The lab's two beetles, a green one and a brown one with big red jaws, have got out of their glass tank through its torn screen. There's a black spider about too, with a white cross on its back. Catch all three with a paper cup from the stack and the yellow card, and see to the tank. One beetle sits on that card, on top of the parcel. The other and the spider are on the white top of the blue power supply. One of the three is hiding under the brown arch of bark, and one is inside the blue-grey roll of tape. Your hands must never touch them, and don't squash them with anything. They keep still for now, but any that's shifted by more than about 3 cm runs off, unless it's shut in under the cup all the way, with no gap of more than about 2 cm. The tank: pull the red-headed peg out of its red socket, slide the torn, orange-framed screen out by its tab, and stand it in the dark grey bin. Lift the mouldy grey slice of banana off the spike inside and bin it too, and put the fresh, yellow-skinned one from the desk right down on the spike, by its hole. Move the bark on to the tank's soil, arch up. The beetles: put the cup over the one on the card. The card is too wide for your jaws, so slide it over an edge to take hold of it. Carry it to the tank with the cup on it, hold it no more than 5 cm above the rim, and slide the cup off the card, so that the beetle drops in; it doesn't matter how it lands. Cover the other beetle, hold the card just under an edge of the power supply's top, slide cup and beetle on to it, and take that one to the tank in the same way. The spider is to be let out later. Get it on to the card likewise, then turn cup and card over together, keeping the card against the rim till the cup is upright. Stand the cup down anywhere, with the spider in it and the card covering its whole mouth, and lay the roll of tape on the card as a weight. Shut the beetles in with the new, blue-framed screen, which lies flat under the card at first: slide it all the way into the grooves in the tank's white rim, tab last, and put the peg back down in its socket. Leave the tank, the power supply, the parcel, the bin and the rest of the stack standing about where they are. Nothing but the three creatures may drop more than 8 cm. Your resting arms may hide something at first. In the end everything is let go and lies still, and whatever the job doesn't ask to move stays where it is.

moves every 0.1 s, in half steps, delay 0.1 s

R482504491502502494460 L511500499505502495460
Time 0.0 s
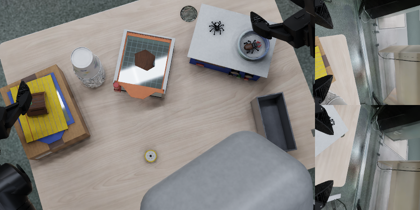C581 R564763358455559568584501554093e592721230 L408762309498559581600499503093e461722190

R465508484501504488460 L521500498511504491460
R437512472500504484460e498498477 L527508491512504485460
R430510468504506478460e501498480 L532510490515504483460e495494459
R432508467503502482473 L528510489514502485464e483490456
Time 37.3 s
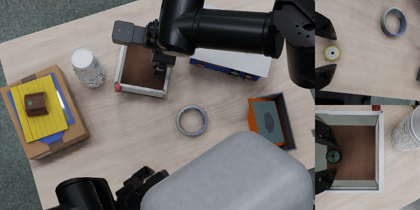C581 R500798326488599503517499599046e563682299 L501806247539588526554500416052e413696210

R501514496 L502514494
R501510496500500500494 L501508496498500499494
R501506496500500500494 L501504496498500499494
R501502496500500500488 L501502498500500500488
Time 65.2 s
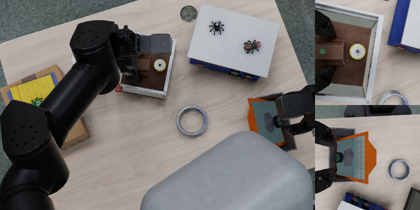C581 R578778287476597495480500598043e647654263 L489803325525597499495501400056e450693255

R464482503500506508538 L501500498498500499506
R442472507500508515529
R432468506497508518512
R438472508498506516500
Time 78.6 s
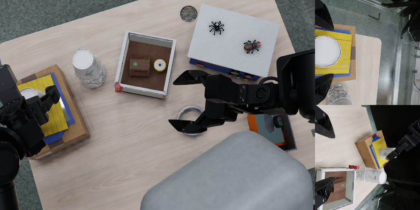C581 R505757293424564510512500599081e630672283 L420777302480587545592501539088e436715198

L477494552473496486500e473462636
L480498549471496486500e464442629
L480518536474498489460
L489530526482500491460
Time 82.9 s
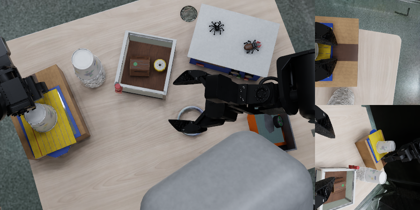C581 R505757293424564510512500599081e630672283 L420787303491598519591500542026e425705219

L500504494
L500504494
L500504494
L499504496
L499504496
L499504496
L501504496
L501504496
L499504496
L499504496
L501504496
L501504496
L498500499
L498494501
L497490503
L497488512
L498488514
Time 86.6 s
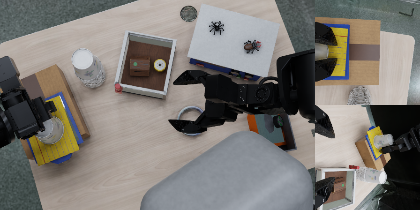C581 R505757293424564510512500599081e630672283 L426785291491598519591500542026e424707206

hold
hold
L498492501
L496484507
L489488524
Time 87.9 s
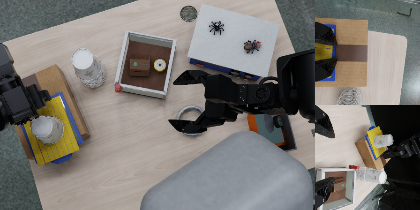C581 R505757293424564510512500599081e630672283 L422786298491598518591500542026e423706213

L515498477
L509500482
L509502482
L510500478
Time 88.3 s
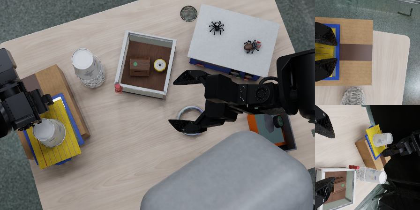C581 R505757293424564510512500599081e630672283 L424785295491598519591500542026e423707209

L511502476
L506502485
L506502487
L506502485
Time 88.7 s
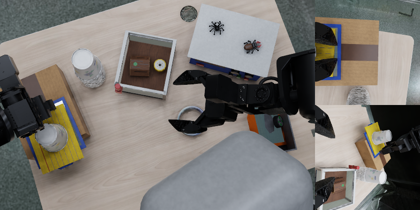C581 R505757293424564510512500599081e630672283 L425785292491598519591500542026e424707206

L508502486
L509502484
L509502484
L505502489
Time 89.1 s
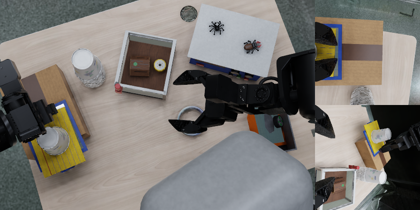C581 R505757293424564510512500599081e630672283 L427785289491598519591500542026e424707204

L502502494
L501502496
L501502496
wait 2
L499498502
L496494505
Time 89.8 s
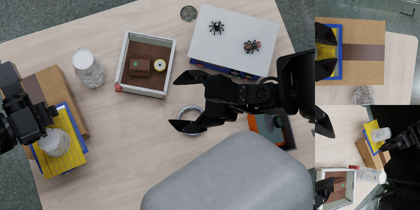C581 R505757293424564510512500599081e630672283 L427785288491598519591500542026e424708203

L495496511
L493498517
L494502515
L499504510
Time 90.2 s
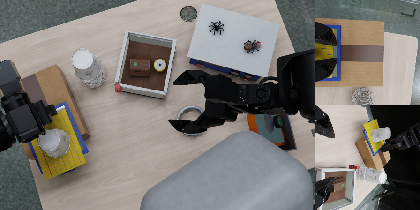C581 R505757293424564510512500599081e630672283 L426785289491598518591500542026e424707204

L500506508
L500508506
L501506504
L502506501
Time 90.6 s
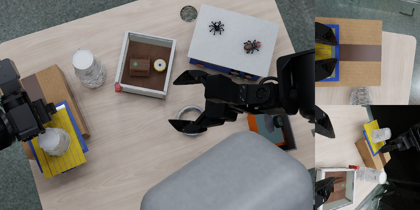C581 R505757293424564510512500599081e630672283 L426786290491598519591500542026e424707205

L497506510
L492506521
L500500500
L500500500
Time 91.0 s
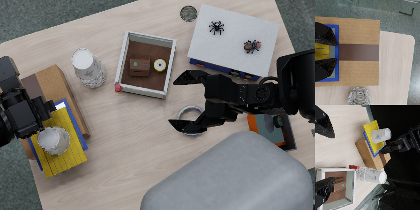C581 R505757293424564510512500599081e630672283 L425786292492598519591500542026e424707206

hold
hold
hold
L496502507
L494504513
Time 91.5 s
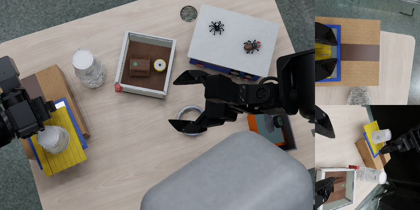C581 R505757293424564510512500599081e630672283 L425786291492598518591500542026e424707207

L491504518
L490504520
L492504512
L493504511
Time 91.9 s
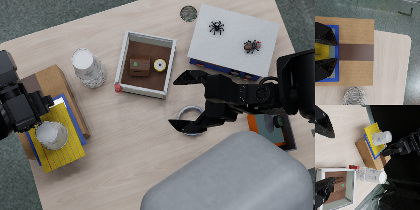C581 R505757293424564510512500599081e630672283 L424786295492598519591500542026e424706210

L492504512
L492504514
L492504512
L492504512
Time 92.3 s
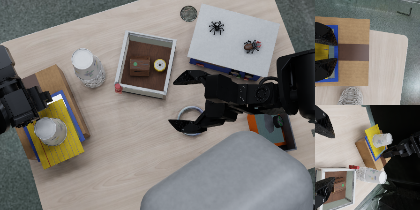C581 R505757293424564510512500599081e630672283 L423786298492598519591499542026e423706213

L492504512
L494504507
hold
hold
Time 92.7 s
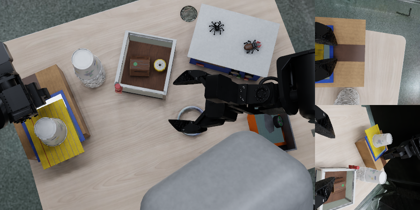C581 R505757293424564510512500599081e630672283 L421786299491598519591500542026e423705215

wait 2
L499494502
L499490504
L498490506
L498492506
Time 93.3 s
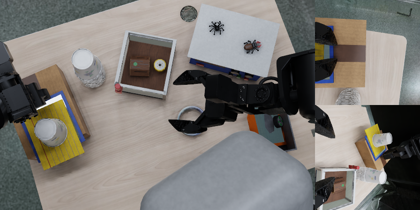C581 R505757293424564510512500599081e630672283 L421786299491598518591500542026e423705215

L504492501
L507494498
L504494499
L505496497
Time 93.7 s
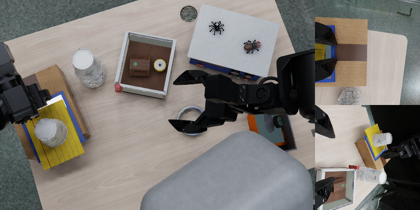C581 R505757293424564510512500599081e630672283 L422786298491598518591500542026e424706214

L505498495
L508498494
L508500492
L505500495
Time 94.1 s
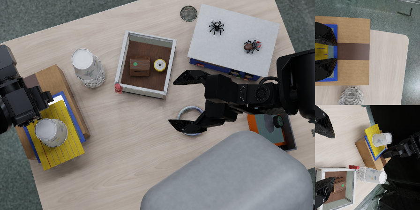C581 R505757293424564510512500599081e630672283 L424786297491598518591500542026e424706213

hold
hold
hold
hold
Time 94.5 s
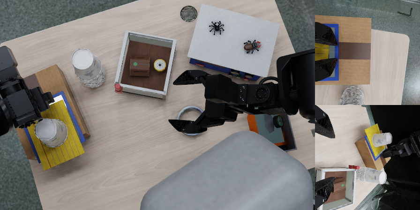C581 R505757293424564510512500599081e630672283 L424786297491598518591500542026e424706212

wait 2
L498498499
L498496499
L502496494
L505498491
L507498489
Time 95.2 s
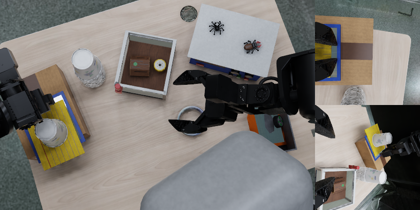C581 R505757293424564510512500599081e630672283 L425786295491598518591500542026e424707211

L505498489
L505498491
L505498491
L505498489
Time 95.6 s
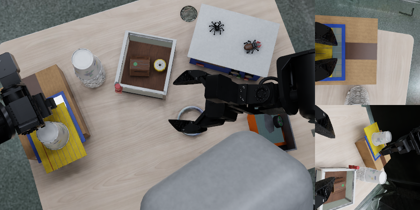C581 R505757293424564510512500599081e630672283 L426786293491598518591500542026e424707208

L505498491
L501498496
hold
hold
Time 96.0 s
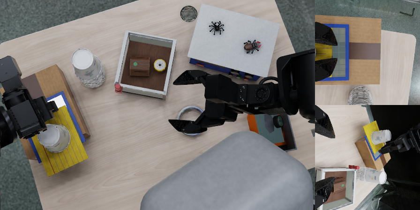C581 R505757293424564510512500599081e630672283 L427786291491598518591500542026e424708206

hold
L503498497
L505498491
L505498489
L505498491
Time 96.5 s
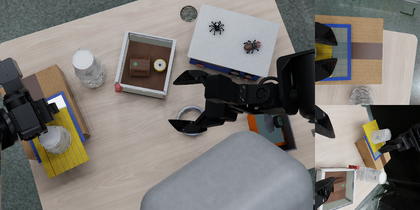C581 R505757293424564510512500599081e630672283 L427786290492598518591500542026e424708205

L503498497
hold
L498478506
L495460511
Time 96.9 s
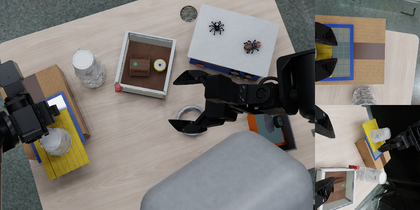C581 R505757293424564510512500599081e630672283 L428785288492598518591500542026e424708203

L492450512510496501500
L493448509520492501500
L500450492527488499500e491492421
L502448486532484498500e497492404
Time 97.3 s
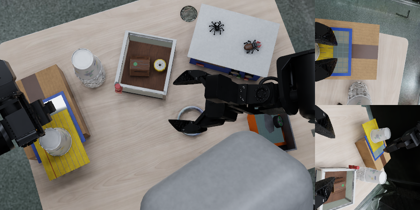C581 R505757293424564510512500599081e630672283 L427776290491596526589496546026e424707198

L501448480531482500500
L506448479531482500500
L509452475534482497500
L512456472535484495500
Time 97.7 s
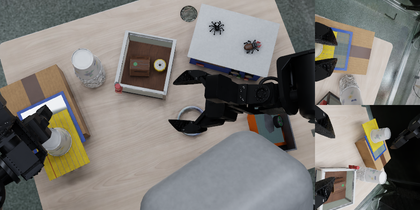C581 R505757293424564510512500599081e630672283 L428764287486586550581481555026e429706175

L514466458531484492500
L515470452532484490500
L519482439528484487500
L525492430528484483500
